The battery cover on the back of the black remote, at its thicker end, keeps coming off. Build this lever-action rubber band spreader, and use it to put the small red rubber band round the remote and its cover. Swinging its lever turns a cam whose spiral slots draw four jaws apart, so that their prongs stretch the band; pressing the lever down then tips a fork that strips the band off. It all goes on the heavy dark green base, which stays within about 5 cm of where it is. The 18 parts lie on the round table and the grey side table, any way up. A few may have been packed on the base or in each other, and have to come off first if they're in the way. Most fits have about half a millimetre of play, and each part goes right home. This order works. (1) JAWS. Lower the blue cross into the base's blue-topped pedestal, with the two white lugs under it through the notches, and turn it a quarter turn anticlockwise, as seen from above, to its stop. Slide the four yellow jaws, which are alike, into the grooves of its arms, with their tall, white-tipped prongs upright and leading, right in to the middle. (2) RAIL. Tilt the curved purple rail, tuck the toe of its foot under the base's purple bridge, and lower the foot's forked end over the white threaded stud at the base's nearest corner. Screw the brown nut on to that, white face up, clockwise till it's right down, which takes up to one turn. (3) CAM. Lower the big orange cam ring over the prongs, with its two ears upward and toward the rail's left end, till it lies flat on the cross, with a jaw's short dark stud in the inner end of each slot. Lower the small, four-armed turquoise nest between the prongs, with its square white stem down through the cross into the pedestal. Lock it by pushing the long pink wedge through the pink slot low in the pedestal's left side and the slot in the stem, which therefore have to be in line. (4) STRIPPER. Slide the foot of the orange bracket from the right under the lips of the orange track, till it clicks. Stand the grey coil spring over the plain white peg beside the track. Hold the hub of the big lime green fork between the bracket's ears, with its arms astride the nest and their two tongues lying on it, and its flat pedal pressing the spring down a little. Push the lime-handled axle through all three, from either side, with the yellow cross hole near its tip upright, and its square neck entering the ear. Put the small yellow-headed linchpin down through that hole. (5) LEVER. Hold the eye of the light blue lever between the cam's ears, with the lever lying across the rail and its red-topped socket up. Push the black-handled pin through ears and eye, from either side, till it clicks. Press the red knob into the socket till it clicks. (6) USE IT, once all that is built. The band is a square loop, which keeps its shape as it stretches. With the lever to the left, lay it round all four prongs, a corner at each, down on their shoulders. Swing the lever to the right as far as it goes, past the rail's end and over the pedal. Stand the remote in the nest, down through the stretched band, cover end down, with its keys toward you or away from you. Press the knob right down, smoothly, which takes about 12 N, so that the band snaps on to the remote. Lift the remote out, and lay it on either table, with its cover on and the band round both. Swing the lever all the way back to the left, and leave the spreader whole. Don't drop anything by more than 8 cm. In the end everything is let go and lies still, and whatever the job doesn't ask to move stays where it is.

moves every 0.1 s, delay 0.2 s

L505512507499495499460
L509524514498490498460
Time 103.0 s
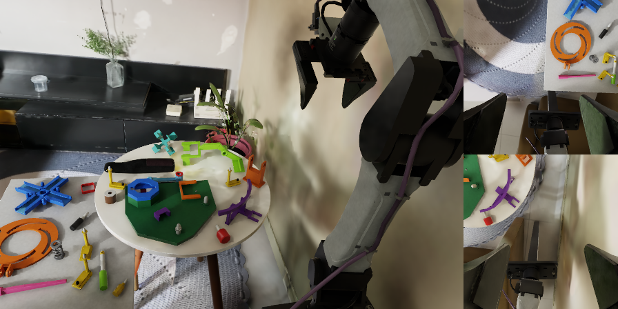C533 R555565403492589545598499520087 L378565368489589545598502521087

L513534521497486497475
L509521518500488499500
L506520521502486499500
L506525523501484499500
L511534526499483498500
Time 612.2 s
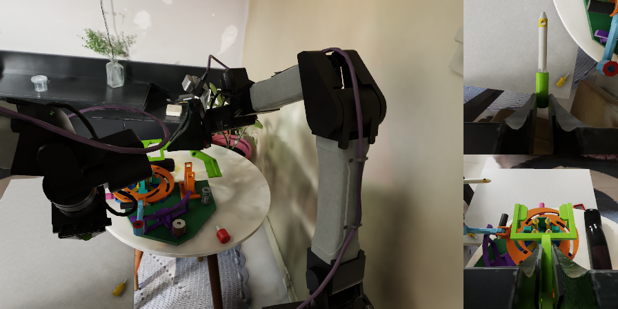C533 R476601410405522477477500597010 L449613352479579557595503530013

R498502498
hold
hold
hold
hold
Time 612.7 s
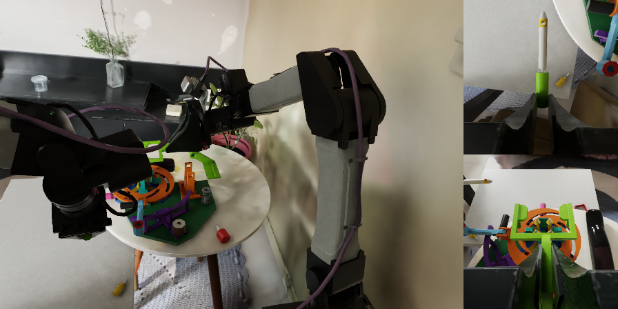C533 R475602409405521477477501597010 L449613352480579557595503530013

hold
R499505500
R498509500
R499509500
R498510501
R498512503
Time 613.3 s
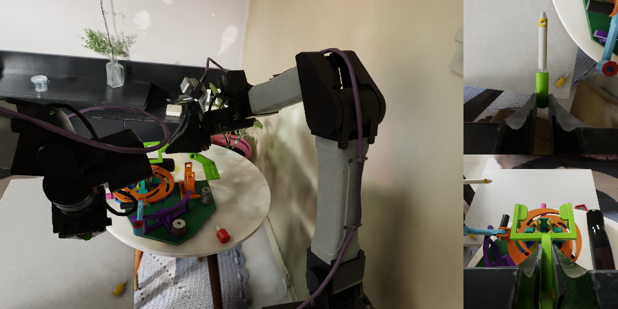C533 R475602409405521477476501597010 L449613352480579557595503530013

R498513503
R498515503
R498518503
R498520503
R499519503
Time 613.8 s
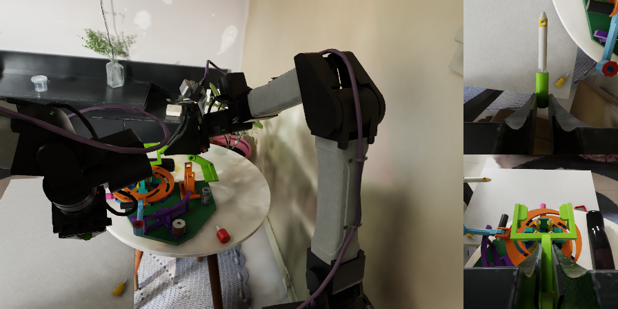C533 R474604408405521477476499597010 L449613352480579557595503530013

R499518503498500498491
R499518504497500498491
R500518503497500497491
R499517503497500498491
R500515503497500498491
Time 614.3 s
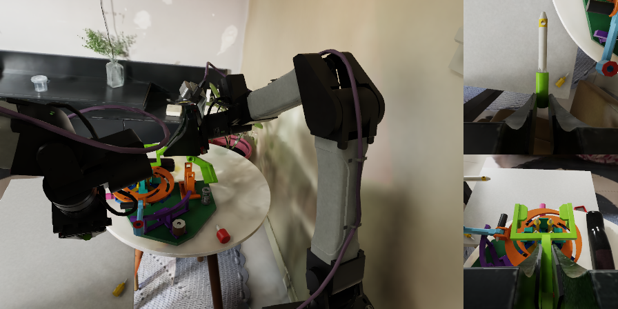C533 R474604408405520477476498597010 L449613352480579557595503530013

R500513503
R500506503
R500501503
R500498502
R500498502
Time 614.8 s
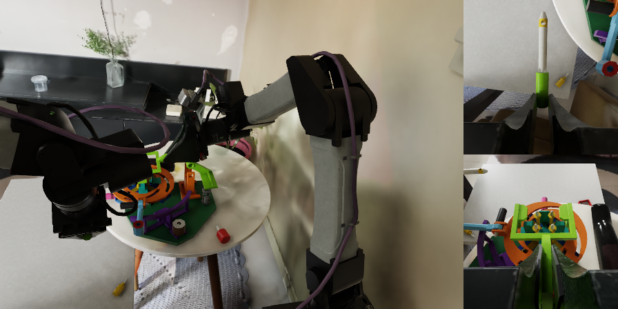C533 R474609408405521476476502597010 L449613352480579557595503530014

hold
hold
hold
hold
hold
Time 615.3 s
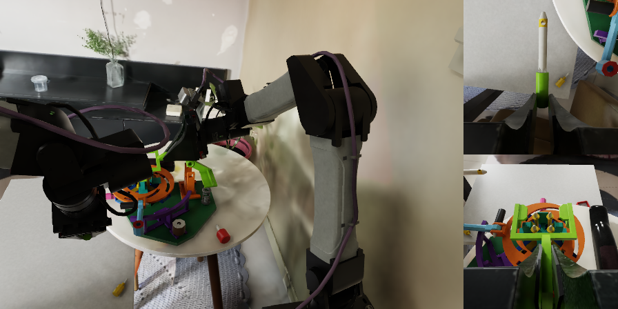C533 R474608409405521476476501597010 L449613352480579557595503530014

R501503501
R501505500
R501507500
R500508500
R501510499
R501511499
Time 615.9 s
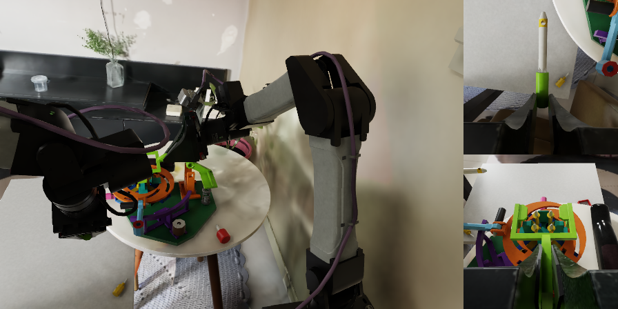C533 R474609409405521476476502597010 L449613352480579557595503530014

R501512499
R501513499
R501515498
R501515498
R501511498
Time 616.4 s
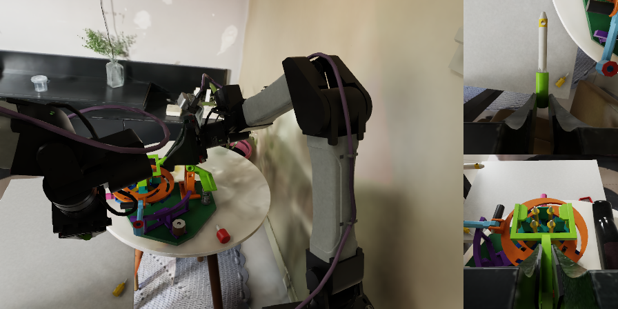C533 R474612409405522476476503597010 L449613352480579557595503530014

R500508498
R500505498
R501505498
R501505499
R501505499
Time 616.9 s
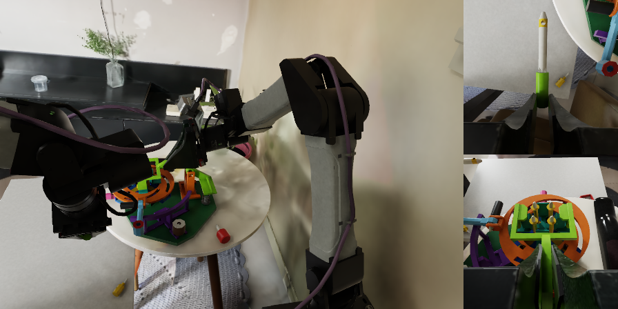C533 R474614409405522476476503597010 L449613352480579557595503530014

R501504499
R501503499
R501503499
R501502499
R501502499
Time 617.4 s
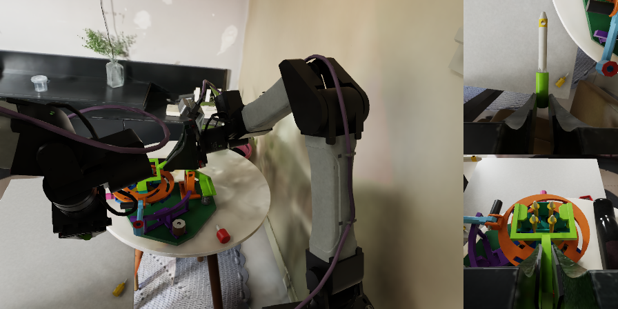C533 R474615409405521476475500597010 L449613352480579557595503530014

R501502499
R501502499
R501502499
R501502499
R501502499
R501502499
R501502499500501499518
R500502499500501499518
R500501499500501499515
R498495503
R498493503
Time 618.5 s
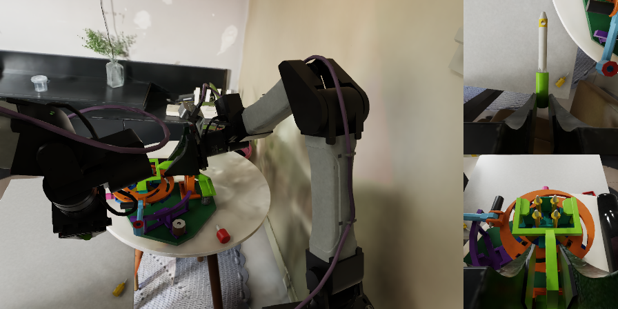C533 R474617408405522476476502597026 L449613352480579557595503530014

R498493503
R498493503
R498493503
R499493503
R499494503
R498494503
R498494502
R499495502
R500496501
R500497500
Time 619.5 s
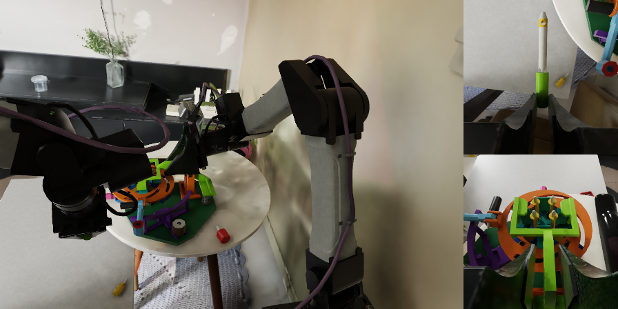C533 R474616408405522477476501597027 L450613352480579557595503530014

R500497499
R500498499
R500498499
R500498499
R500498499
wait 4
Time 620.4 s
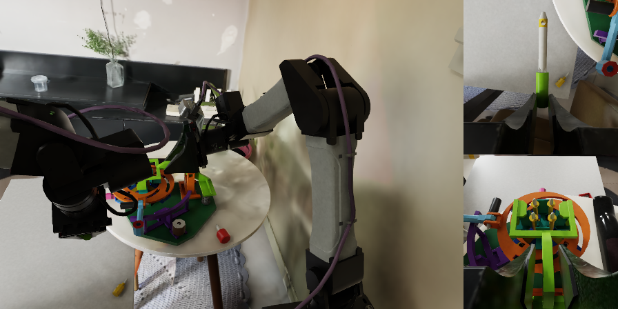C533 R474615409405522477476500597027 L450613352480579557595503530014

R510498503 L512497507500501500490
R519496506 L525493515
R527493507 L535492521500502500490
R532492506 L537496521500503502490
R533492500498497501500 L535499519500503503490
R532493498498497502500 L534500518499503503490
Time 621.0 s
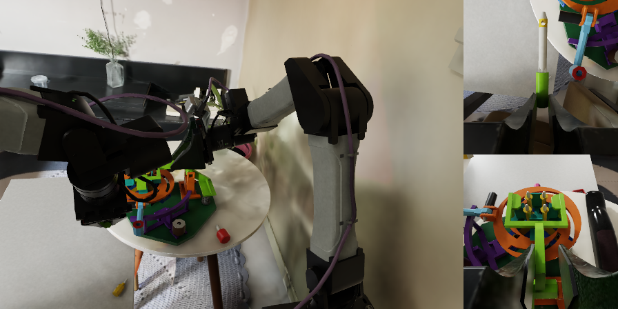C533 R479614412405523479478499598027 L458609358482579559595499530014

R528491497494498500500 L533502519499504504490
R525491496490499498500 L533504517499504505490
R521491495487500496500 L532507516499504506490
R514495488480501494500 L532511515499504507490
R509498484475502492500 L532514514499505507490
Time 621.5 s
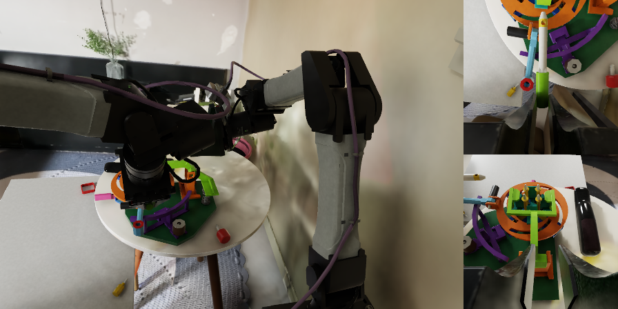C533 R489605416405523480478495598027 L475607368485578561595495529014

R505497484473502491500 L532515512499505507490
R504495488472504490500 L532518512499505507490
R504495489471505488500 L532520512499505508490
R505499489471505488500 L530522511499505508490
R505503489469507487500 L517530513499504508490
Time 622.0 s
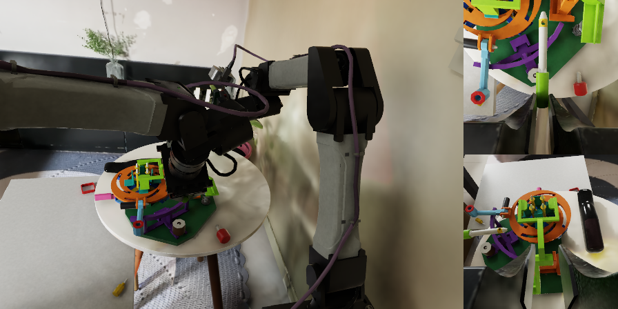C533 R491597416405525479481510598027 L490610377487577562596493527014

R506508490467509486500 L504538514498504508490
R506513490465510484500 L496531509499503507490
R506512492465511484500 L497523506499502506490
R506511494466512485500 L496519503499502505490
R507512495465513485500 L496518501499502505490
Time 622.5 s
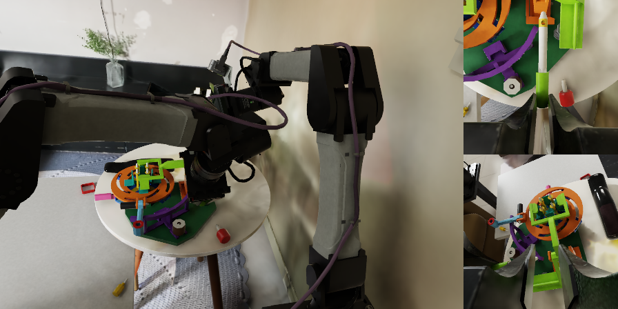C533 R492594415407530481493536593027 L497616382487577563597496524014

R507513495465513485500 L496517500499501505490
R506512496467512485500 L495518499499501505490
R506513496467512485500 L495517499498501505490
R506515496466513484500 L496512499499501504490
R507518495464513484500 L498505500
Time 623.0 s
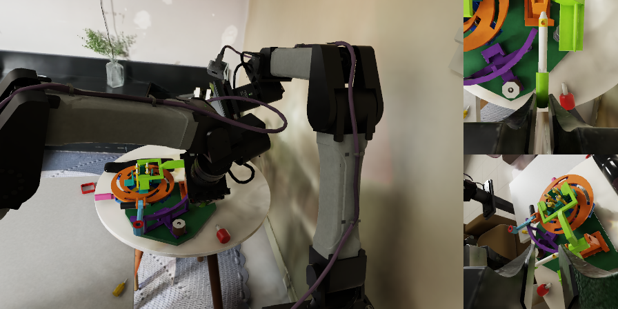C533 R493592415408537484511562578027 L497619383487577563597498523014

R507518495464513484500
R507518495465514485500
R508517495465514485500 L500497500
R508517496466515485500 L500497500
R508516496466515485500 L500498500
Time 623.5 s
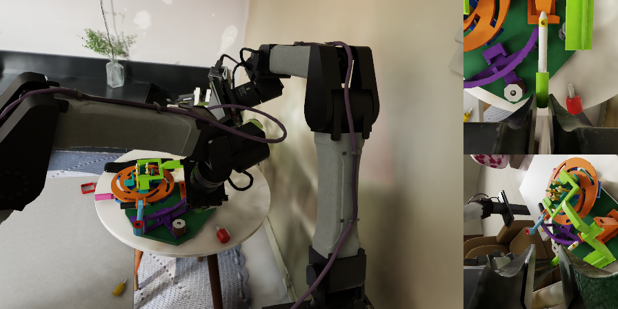C533 R493593414411544485530579554027 L496621383485577562597501522014

R508517496466516485500 L500498500
R507516497466516485500 L500498500
R507517497466516485500 L500498500
R508517497467517485500 L500498500
R508517497467517485500 L500498500
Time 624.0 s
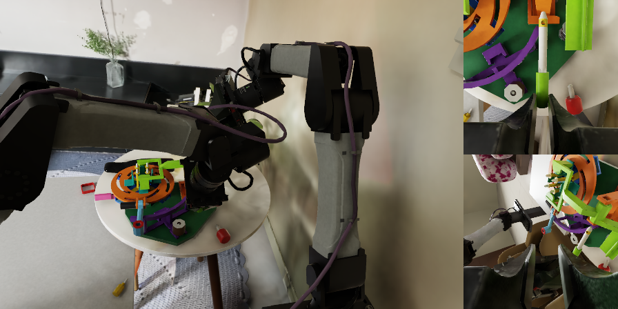C533 R495593414415550487547585523027 L496621383485577562597501523014

R508516497467518485500 L500498500
R508516496467518485500 L500498500
R508516495467518486500 L500498500
R508516495468518486500 L500498500
R508516495468519486500 L500498500
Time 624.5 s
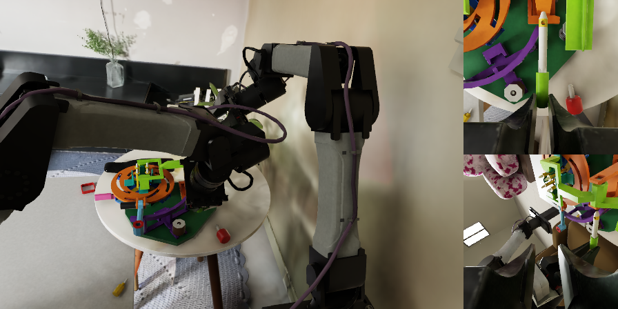C533 R496594415419557489558581489027 L496621383485577562597501523014

R508516494468519485500 L500498500
R509516492468519485500 L500498500
R509515491468519485500 L500498500
R510515490469519485500 L500498500
R510514490469520485500 L500498500
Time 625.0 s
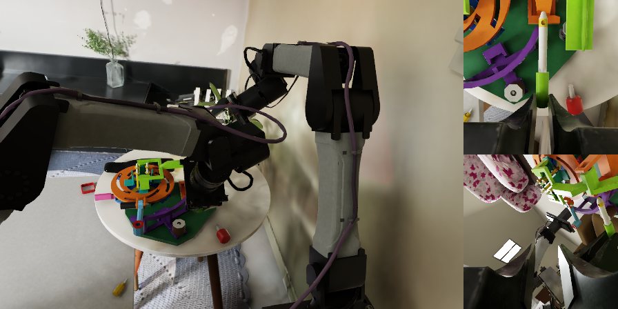C533 R497594416423563490560567457027 L496622382485577562597501523014

R510514489469520485500 L501497500
R511512489470520485500 L501497500
R511510488470520485500 L501497500
R511510488470520485500 L501497500
R511511488470520485500 L501497500
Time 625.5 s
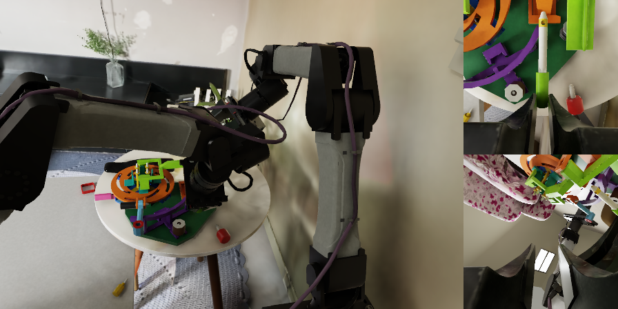C533 R498596416429569489554544429027 L496622382485577562597501523014

R510517487474517487500 L501497500
R509520487478513489500 L501497500
R508522487482510491500 L501497500
R507520490486507492500 L501497500
R506519491488506493500 L501497500
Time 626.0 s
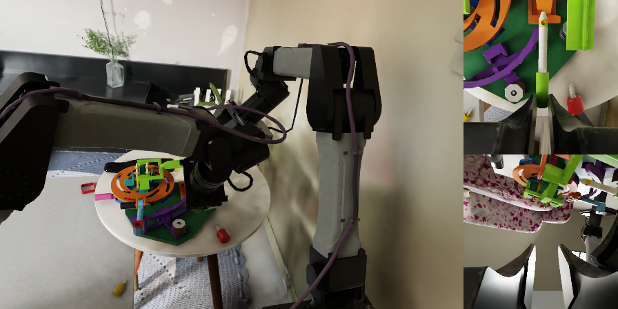C533 R499598415433573486543522412027 L496622382485577562597501523014

R505518493490505494500 L501498500
R505519492491505495500 L501498500
R505519492491505495500 L501498500
R505516492492503495500
R504511494494502496500
